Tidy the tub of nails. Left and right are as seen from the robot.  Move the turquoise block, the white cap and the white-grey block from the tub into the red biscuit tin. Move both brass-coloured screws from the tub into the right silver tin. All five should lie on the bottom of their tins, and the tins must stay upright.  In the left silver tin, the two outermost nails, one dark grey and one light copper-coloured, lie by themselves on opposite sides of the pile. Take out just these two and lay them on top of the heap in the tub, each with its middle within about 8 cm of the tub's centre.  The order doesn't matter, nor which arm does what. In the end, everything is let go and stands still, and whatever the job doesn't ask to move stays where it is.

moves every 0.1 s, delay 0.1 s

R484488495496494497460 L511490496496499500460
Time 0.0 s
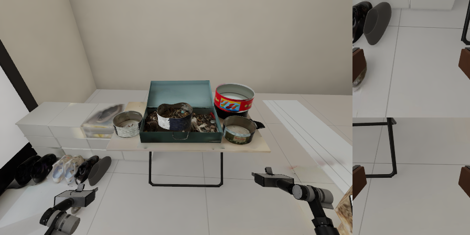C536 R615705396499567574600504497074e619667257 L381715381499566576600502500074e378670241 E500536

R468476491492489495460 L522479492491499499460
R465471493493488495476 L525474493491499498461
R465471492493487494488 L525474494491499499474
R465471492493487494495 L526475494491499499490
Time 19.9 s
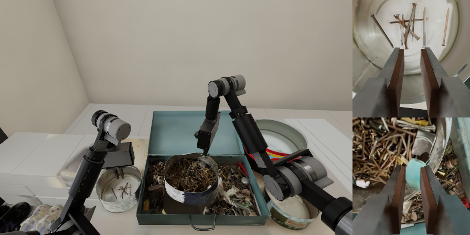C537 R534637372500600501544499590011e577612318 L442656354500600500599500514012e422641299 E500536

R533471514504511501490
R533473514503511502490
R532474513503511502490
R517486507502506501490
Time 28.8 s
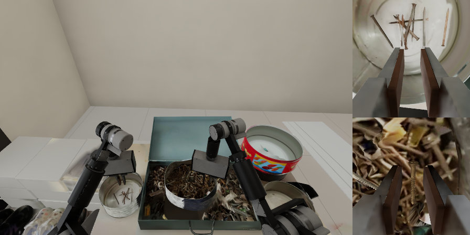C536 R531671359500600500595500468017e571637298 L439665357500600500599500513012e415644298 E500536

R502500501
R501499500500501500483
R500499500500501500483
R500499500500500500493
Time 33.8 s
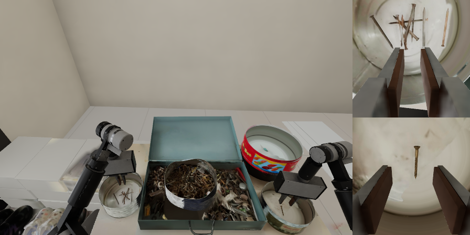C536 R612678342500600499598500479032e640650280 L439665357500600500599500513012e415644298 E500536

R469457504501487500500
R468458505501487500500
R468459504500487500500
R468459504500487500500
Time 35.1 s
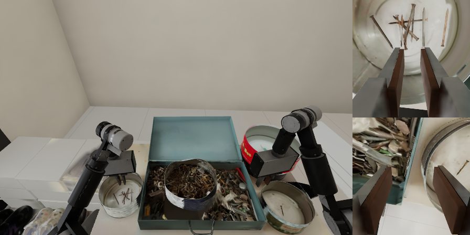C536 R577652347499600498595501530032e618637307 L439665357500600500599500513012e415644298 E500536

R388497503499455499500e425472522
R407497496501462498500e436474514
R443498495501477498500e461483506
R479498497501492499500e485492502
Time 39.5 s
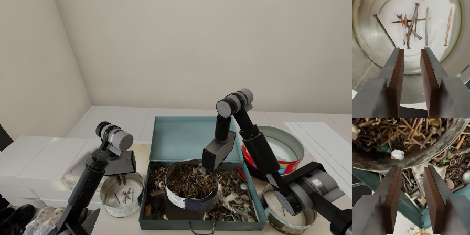C536 R536643352504600498568499573023e584623317 L439665357500600500599500513012e415644298 E500536

R493510497498500498500
R495507498
R496508498499500499500
R495512498498500498500
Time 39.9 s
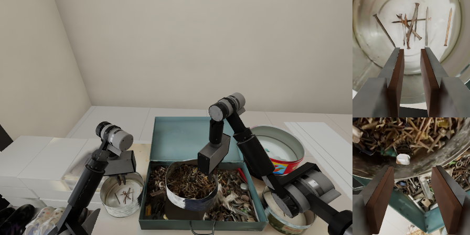C536 R533647352506600495568499573029e581624315 L439665357500600500599500513012e415644298 E500536

R495513498498500498500e490504493
R496512497499500498500e490505492
R495511497499500498500
R496510498498500498500
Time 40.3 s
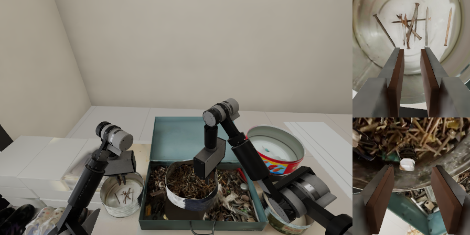C536 R531653351509599493568499573029e578626313 L439665357500600500599500513012e415644298 E500536

R497507498
R499507499
R500508499
R500508498
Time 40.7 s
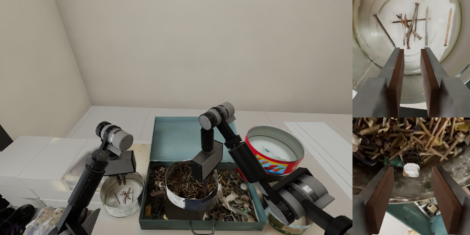C536 R530656350511599492568499573029e577627312 L439665357500600500599500513012e415644298 E500536

R500507499
R501506499
R501506499
R500505500
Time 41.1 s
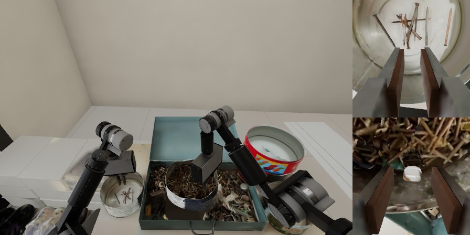C536 R530659350511599492568499573029e578628311 L439665357500600500599500513012e415644298 E500536

R500505500
R500504499
R501504499
R501504500
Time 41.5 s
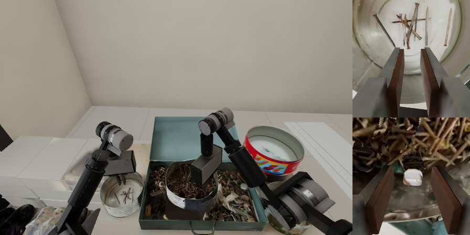C536 R530662350511599492568499573029e578629310 L439665357500600500599500513012e415644298 E500536

R500502500
R500502499
R500502499
R500502500
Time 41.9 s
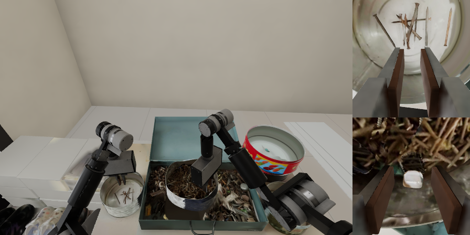C536 R530663349511599492568499573029e578630310 L439665357500600500599500513012e415644298 E500536

R500502500
R501502499
R501502500
R500502500
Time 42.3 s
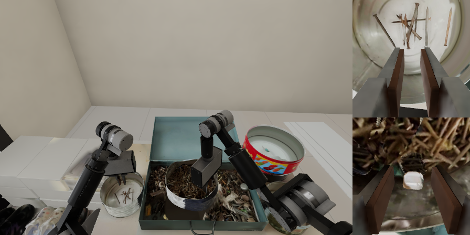C536 R530664349511599492568499573029e579631309 L439665357500600500599500513012e415644298 E500536

R500503499
R501503500
R501502500
R500502499
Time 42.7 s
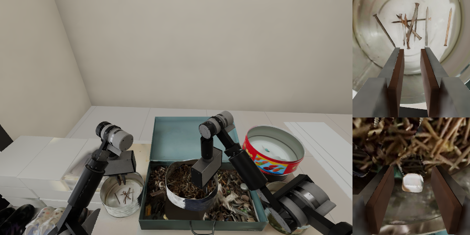C536 R531665349511599492568499573029e579631309 L439665357500600500599500513012e415644298 E500536

hold
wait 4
R500501500
R501502500499499499500
R501502500
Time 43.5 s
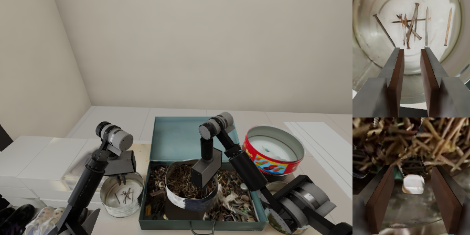C536 R531666349511599491568499573029e579632308 L439665357500600500599500513012e415644298 E500536

R500502500
R500502499
R500502499
R500502500499500499500
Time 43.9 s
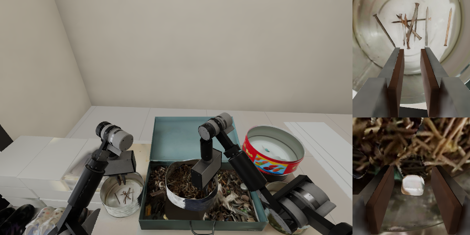C536 R531667349512599491567499574029e579632308 L439665357500600500599500513012e415644298 E500536

R501502500
R501501500
R500502500499499499500
R500502500
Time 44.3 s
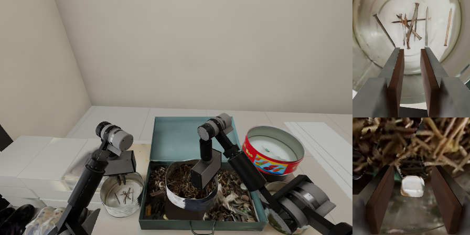C536 R531668349513599490567499574029e579632308 L439665357500600500599500513012e415644298 E500536

R500501500
R500502499
R501502499499500499500
R501502500
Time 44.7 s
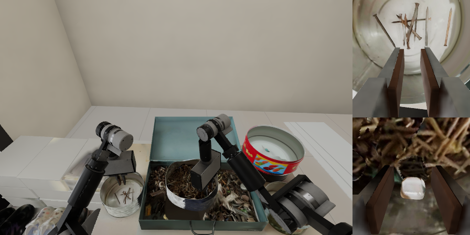C536 R531669349514598489567499574029e579632308 L439665357500600500599500513012e415644298 E500536

R500502500
R500502500
R500502500499500499500
R500502499
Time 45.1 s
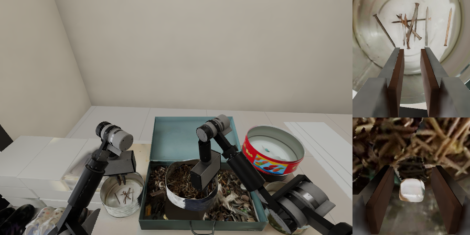C536 R532670349515598488567499574029e579632308 L439665357500600500599500513012e415644298 E500536

R500501499
R501502500499499500500
R501502500
R500502500
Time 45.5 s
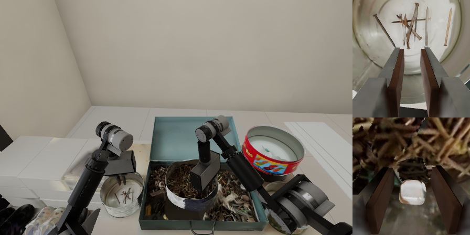C536 R532670348515598487566500575029e578631308 L439665357500600500599500513012e415644298 E500536

R500502500499500499500
R501501499
R501500499
R501500499
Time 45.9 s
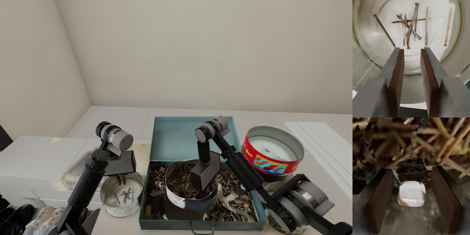C536 R532671348516598486566500575029e578631309 L439665357500600500599500513012e415644298 E500536

R501500499
R501500499
R501500499
R501500499
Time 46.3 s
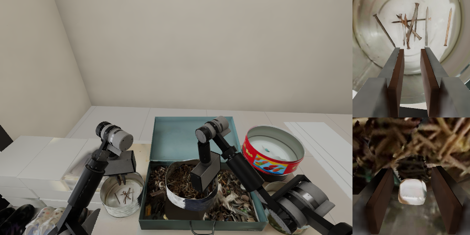C536 R533671348516598486566500575029e579632308 L439665357500600500599500513012e415644298 E500536

R501500499
R501500499
R501500499
R501499499
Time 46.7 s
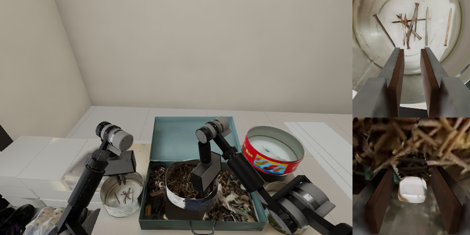C536 R533671347516598486566500575029e579632308 L439665357500600500599500513012e415644298 E500536

R501499499
R501500499
R502500499
R500500500
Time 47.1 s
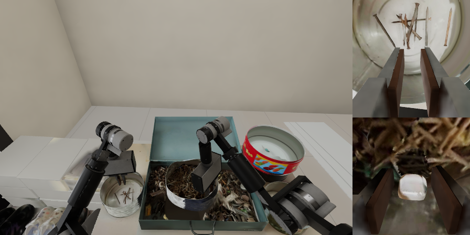C536 R533671347516598486566500575029e579632308 L439665357500600500599500513012e415644298 E500536

R500500500
R500499500
R499500500
R498500500
hold
